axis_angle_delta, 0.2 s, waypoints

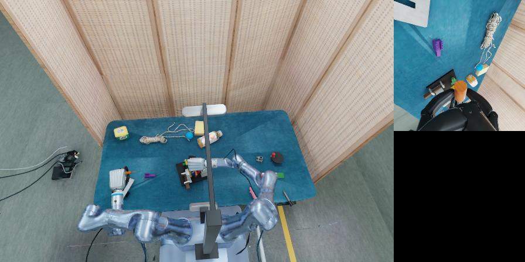R 425 41 98, 31 7 -95, -25 97 -1, 11, tips -27 101 105, -49 110 130, -52 87 95, -55 85 65, -70 83 53. L 333 409 209, 54 -49 -69, 81 7 58, 15, tips 19 102 110, 43 112 135, 38 76 82, 48 74 63, 62 70 51. Camera -181 36 1406, 54 -2 -84, -6 -100 -1

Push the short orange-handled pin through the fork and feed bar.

right position: 0.2 -0.1 0.0; rotation: -0.16 0.81 -0.57 0.8; gripper: 0.0; thumb: 0.0 0.0 0.0; index: 0.0 -0.1 0.0
left position: 0.0 0.0 0.0; rotation: -0.15 0.55 -0.82 0.1; gripper: 0.0; thumb: 0.0 0.0 0.1; index: 0.0 -0.1 0.0; little: 0.0 0.0 0.0
